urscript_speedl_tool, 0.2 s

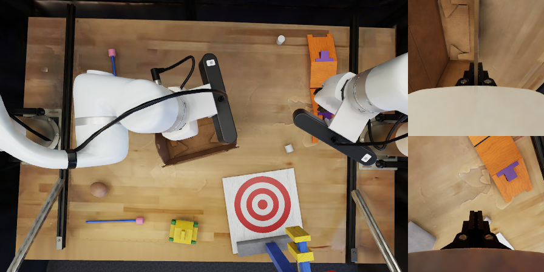R 300 658 93, 0 100 1, 86 0 -50, 0. L -32 665 68, 20 98 5, -25 0 97, 2. Camera 860, 0 100 3, 100 0 0

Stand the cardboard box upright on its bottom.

speedl(in_tool([0.000, 0.000, 0.000, 0.00, 0.00, 0.00]), a=5) # right
rq_move(255) # right
speedl(in_tool([0.000, 0.000, 0.000, 0.00, 0.00, 0.00]), a=5) # left
rq_move(255) # left
